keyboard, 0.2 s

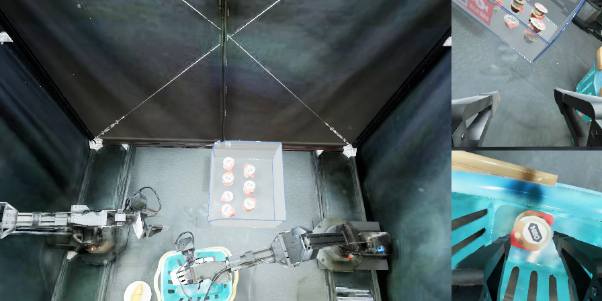R -108 1182 101, -16 98 13, 94 11 33, 48. L -220 1123 276, 84 53 13, 40 -43 -81, 62. Camera 1238, 1 89 46, 100 -1 0

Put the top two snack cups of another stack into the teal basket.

R> d9 r54 w8 q7 l1 z15
